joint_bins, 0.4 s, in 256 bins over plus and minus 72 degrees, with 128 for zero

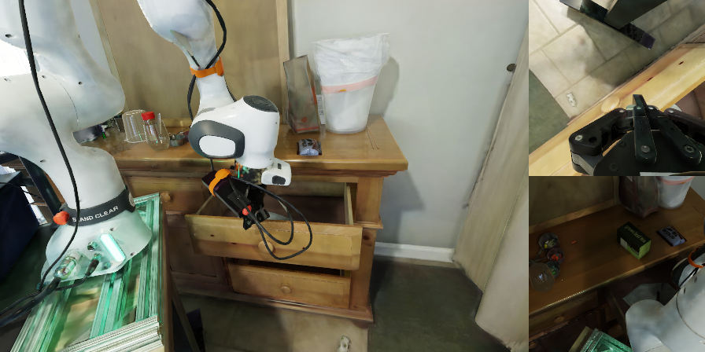R joints -44 17 31 -161 5 165 -41, 307 -22 -84, -15 22 -96, -38 89 26, 0. Camera 204 -574 353, 26 85 -47, 94 -34 -10

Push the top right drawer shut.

127 152 112 141 119 139 111 1
